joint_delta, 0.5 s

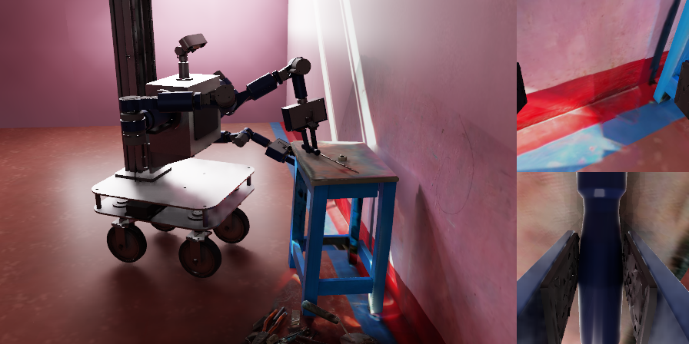R joints 2 109 57 -29 32 105 78, 529 -36 25, 22 3 -98, -67 -72 -17, 23. L joints -44 -89 108 -144 31 34 -21, 389 393 -188, 92 -1 -39, 0 -100 1, 86. Camera 948 -1737 567, -32 88 -34, 94 34 0

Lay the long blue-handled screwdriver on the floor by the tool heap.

R490441491338557606459477
